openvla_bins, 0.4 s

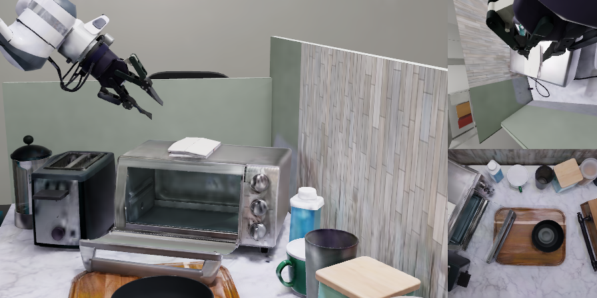R -167 -99 1431, 73 63 27, -69 65 33, 40. Camera 551, 1 -97 -24

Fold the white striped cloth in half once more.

128 130 128 128 128 128 118
